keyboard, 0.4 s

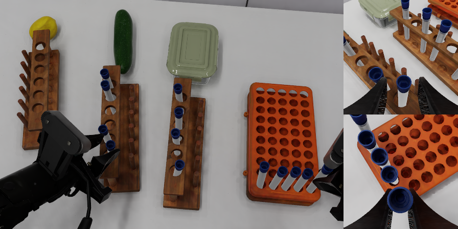R 252 633 231, -40 87 29, 61 2 79, 11. L -111 613 278, 54 55 64, 73 6 -68, 29. Camera 739, 0 87 49, 100 0 0

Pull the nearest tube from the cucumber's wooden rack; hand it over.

R> f21 w1 x3 L> d2 f1 w1 x22
